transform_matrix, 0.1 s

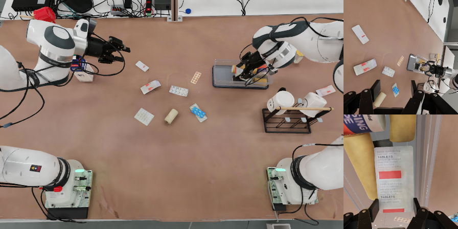R 526 -327 75, 5 45 -89, -99 12 1, 67. L 485 236 289, 20 -74 -64, 18 -61 77, 62. Camera -85 18 1038, 36 1 -93, 0 -100 -2
right matrix: -0.106 -0.993 0.048 0.526 -0.885 0.116 0.450 -0.327 -0.453 0.005 -0.892 0.075; gripper: 0.067
left matrix: 0.963 0.179 0.204 0.485 0.271 -0.615 -0.741 0.236 -0.007 0.768 -0.640 0.289; gripper: 0.062

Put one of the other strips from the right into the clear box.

right matrix: -0.105 -0.993 0.050 0.525 -0.886 0.116 0.450 -0.327 -0.452 0.003 -0.892 0.076; gripper: 0.082
left matrix: 0.963 0.179 0.203 0.485 0.270 -0.615 -0.741 0.236 -0.008 0.768 -0.640 0.289
